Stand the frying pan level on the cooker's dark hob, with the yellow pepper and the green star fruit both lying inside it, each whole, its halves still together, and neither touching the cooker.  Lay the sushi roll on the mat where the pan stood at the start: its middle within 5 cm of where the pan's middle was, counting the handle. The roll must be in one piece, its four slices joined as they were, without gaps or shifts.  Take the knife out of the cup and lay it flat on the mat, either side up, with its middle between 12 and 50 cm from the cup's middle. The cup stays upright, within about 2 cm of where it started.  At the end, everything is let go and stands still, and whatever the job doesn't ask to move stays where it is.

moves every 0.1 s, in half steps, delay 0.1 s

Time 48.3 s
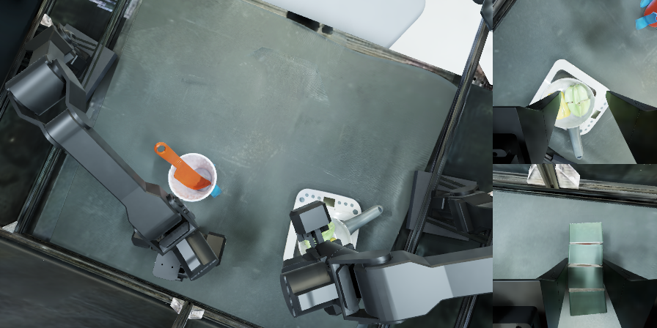C585 R461683218493588454403504523035 L528657224483598502465492593057

R552432534479474491500
R567440547477466490500
R567440547477468490500
R565440546477470490500
R565442546475468490500
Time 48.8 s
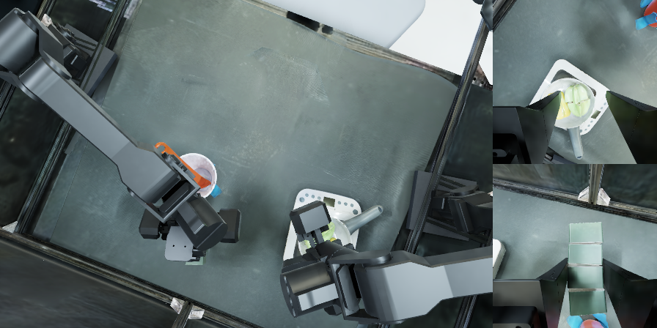C585 R474667227511579440401514499035 L528657224483598502465492593057

R565442546475468490500
R566442548477468490500
R539464528485480495500
R513486510495494498500
R499498498
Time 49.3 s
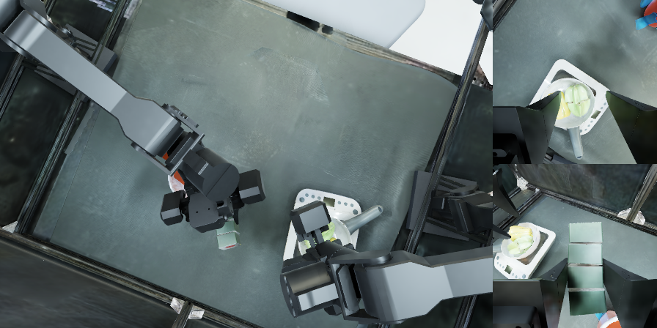C585 R488656236532567433405518473035 L528657224483598502465492593057

hold
hold
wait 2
R510504515501492502500
R539518556504474509500
R574538619506448517500
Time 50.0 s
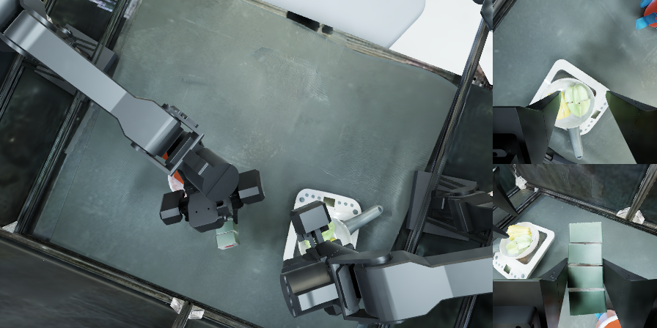C585 R489656238533567434406517471035 L528657224483598502465492593057

R595554680507422523500
R593566730506404528500
R577568766504392528500
R546570791502382527500
R505566792500380523500
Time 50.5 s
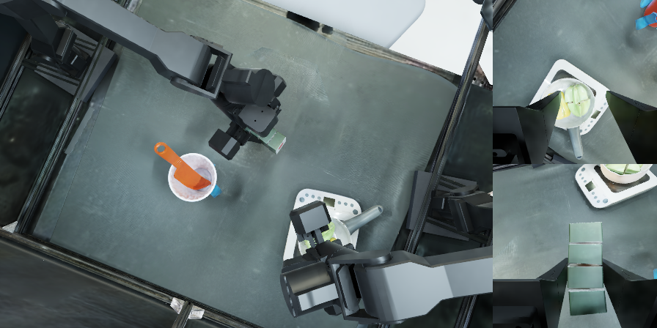C585 R508670290554580473450505414035 L528657224483598502465492593057

R469560776499384520500
R442550743500396517500
R429540699501410513500
R433530644503432507500
R454518582501460504500
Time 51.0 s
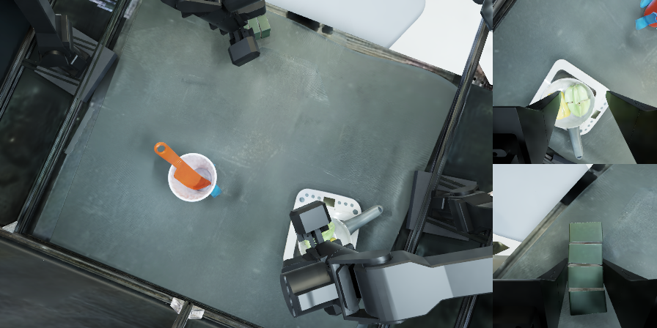C585 R498683350543588521537505407035 L528657224483598502465492593057

R482506531501484502500
R498500505
hold
hold
hold
